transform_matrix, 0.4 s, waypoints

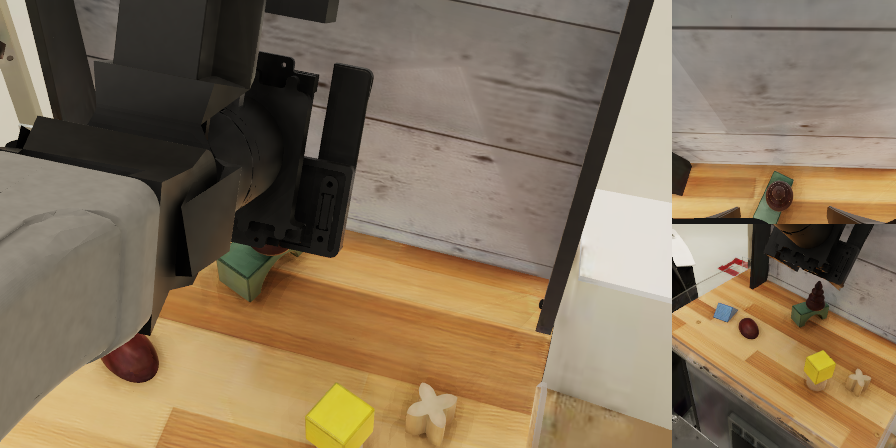R 423 14 109, 77 2 -63, 3 -100 0, 74. Camera 54 -142 607, 58 17 -80, 28 -96 0
matrix: 0.634 0.027 0.773 0.423 0.013 -1.000 0.024 0.014 0.773 -0.005 -0.634 0.109; gripper: 0.074

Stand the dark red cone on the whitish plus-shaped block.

matrix: 0.679 0.042 0.733 0.414 0.026 -0.999 0.033 0.018 0.734 -0.003 -0.680 0.085
